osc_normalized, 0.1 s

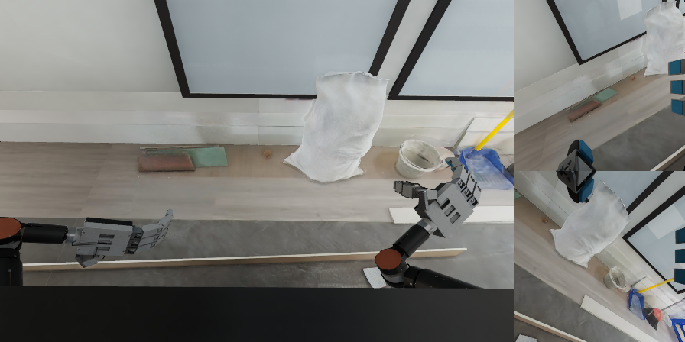R 558 -508 667, 66 11 -74, -14 99 2, 142, tips -101 -34 150, -164 -200 127, -135 -219 125, -105 -237 123. L 462 431 576, 88 29 -38, 28 -96 -6, 144, tips -104 35 147, -157 205 127, -127 222 126, -95 235 127. Base. Camera 131 -2 1324, 59 0 -81, 0 -100 0

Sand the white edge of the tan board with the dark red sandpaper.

[0.000, 0.000, 0.000, 0.000, 0.000, 0.000, -0.99, 0.000, 0.000, 0.000, 0.000, 0.000, 0.000, 0.000, 0.000, 0.000, 0.000, 0.000, 0.000, 0.000, 0.000, 0.000, 0.000, 0.000, 0.000, -0.99, 0.000, 0.000, 0.000, 0.000, 0.000, 0.000, 0.000, 0.000, 0.000, 0.000, 0.000, 0.000, 0.018, 0.010, -0.001]
